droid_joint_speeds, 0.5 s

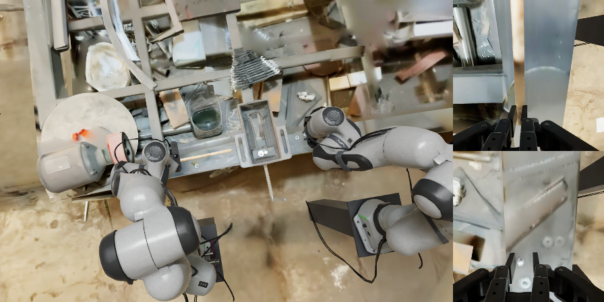R joints 20 16 8 -146 -6 161 122, 387 -181 16, -2 0 -100, -100 -1 2, 27. L joints -27 11 37 -159 28 167 69, 370 487 23, -2 22 -98, -100 -2 1, 10. Camera 230 204 1361, 11 -2 -99, -17 -99 0

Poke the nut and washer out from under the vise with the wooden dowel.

[0.04, 0.00, -0.03, 0.00, 0.02, 0.00, -0.01, 0.70, 0.00, 0.00, 0.00, 0.00, 0.00, 0.00, 0.00, 1.00]
